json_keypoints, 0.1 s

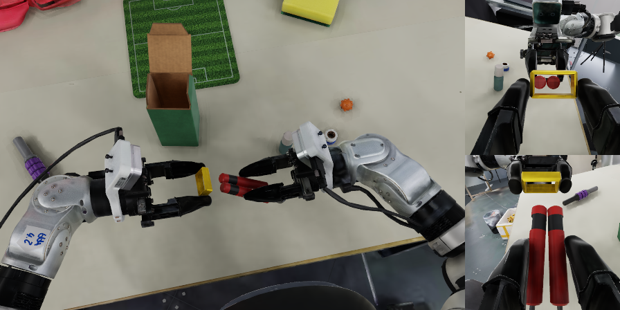R 258 -27 118, 2 100 -8, 98 -3 -21, 30. L 264 42 151, -3 -100 -7, -97 1 22, 36. Camera 103 28 672, 34 -7 -94, -20 -98 0
{"right": {"points": [256.5, -146.5, 127.7, 233.7, -26.1, 123.3, 283.0, -27.8, 112.6]}, "left": {"points": [267.2, 161.6, 159.7, 236.7, 42.2, 157.3, 291.7, 41.7, 144.6]}}

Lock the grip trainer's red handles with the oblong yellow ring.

{"right": {"points": [256.0, -145.0, 129.7, 247.7, -25.1, 123.9, 267.3, -25.6, 119.6]}, "left": {"points": [267.2, 161.7, 159.6, 254.4, 42.1, 153.1, 273.9, 42.0, 148.6]}}
